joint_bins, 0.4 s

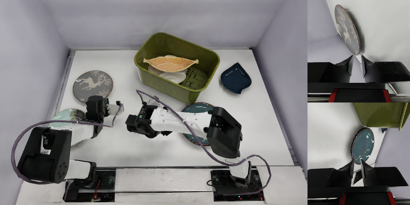R joints 68 119 95 -84 46 47, 209 -59 107, 57 -48 -67, 26 -67 70, 23. L joints -7 81 22 21 -16 78, 340 338 52, 79 16 -60, -58 -12 -80, 28. Camera -108 43 854, 49 0 -87, -1 -100 0

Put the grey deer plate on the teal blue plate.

128 128 129 127 128 128 66 128 128 128 128 128 128 78
